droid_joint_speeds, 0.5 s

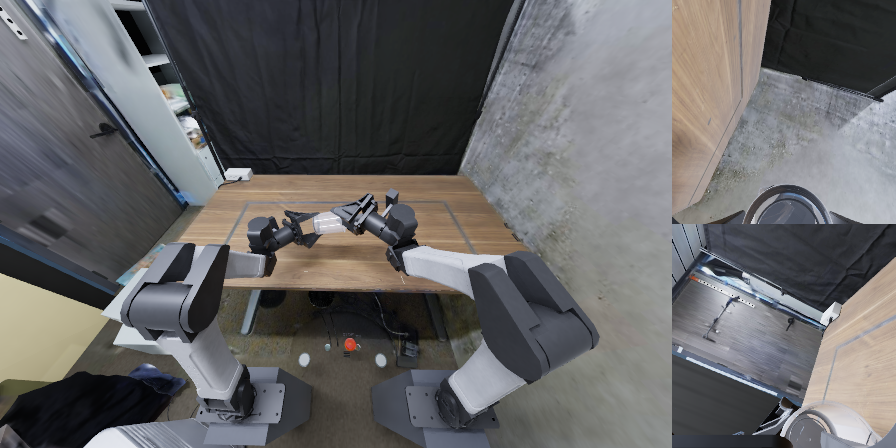R joints 19 101 55 51 -29 68, 420 23 238, 66 75 6, 35 -23 -91, 64. L joints -3 108 47 56 45 -109, 431 82 190, 67 -74 -5, 31 21 93, 66. Camera 4 15 642, 69 2 -73, 2 -100 -1

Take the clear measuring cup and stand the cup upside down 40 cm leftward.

[-0.23, -0.24, -0.19, -0.41, -0.21, 0.44, 0.01, 0.45, -0.18, 0.29, -1.22, 0.33, 1.06, 0.28]
